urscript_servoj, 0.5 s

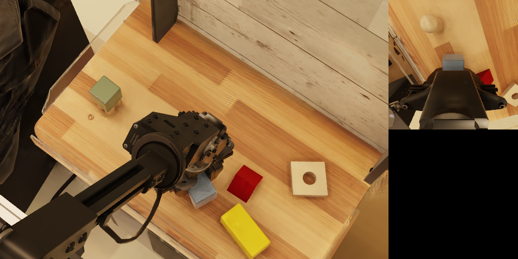R joints 0 1 45 2 44 -68, 228 4 46, -1 0 -100, 91 -40 -1, 31. Camera 74 -109 767, 27 19 -94, 59 -81 0
servoj([0.0007, 0.0206, 0.7866, 0.0390, 0.7680, -1.1843])
rq_move(114)

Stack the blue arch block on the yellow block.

servoj([-0.0506, -0.0286, 0.7681, 0.0337, 0.8331, -1.2432])
rq_move(255)
